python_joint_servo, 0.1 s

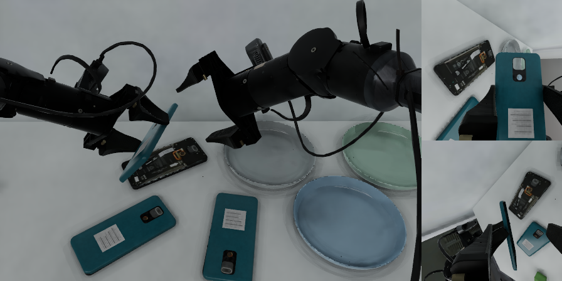R joints 26 120 -98 45 35 34, 468 32 169, 39 67 -63, -42 -48 -77, 85. L joints -1 119 -87 -64 57 29, 468 121 128, 26 -76 -60, -4 -63 77, 76. Camera 27 20 524, 72 -1 -69, -1 -100 0
right.servo_j([0.452, 2.092, -1.712, 0.792, 0.605, 0.589])
right.gripper.move(0.085)
left.servo_j([-0.010, 2.086, -1.516, -1.121, 0.999, 0.500])
left.gripper.move(0.076)

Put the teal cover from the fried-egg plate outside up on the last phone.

right.servo_j([0.437, 2.134, -1.731, 0.716, 0.595, 0.378])
right.gripper.move(0.043)
left.servo_j([-0.045, 2.084, -1.551, -0.957, 0.945, 0.712])
left.gripper.move(0.065)
